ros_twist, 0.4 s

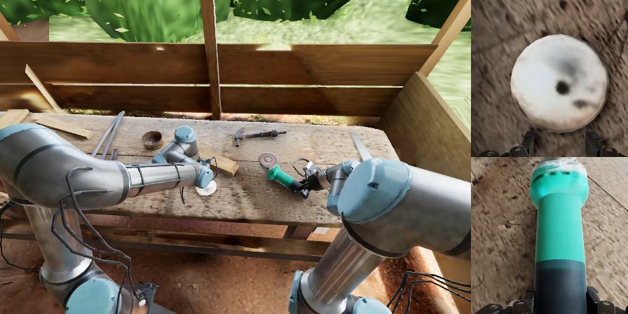R 506 -267 28, 28 41 -87, 82 -57 0, 52. L 534 211 11, 0 0 -100, -84 54 0, 56. Camera -47 -17 890, 64 4 -77, 6 -100 0

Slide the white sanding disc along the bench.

right_twist: {linear: {x: 0.000, y: 0.000, z: 0.000}, angular: {x: 0.00, y: 0.00, z: 0.00}}
right_gripper: {position: 0.012}
left_twist: {linear: {x: -0.018, y: -0.030, z: 0.001}, angular: {x: 0.00, y: 0.00, z: 0.00}}
left_gripper: {position: 0.056}
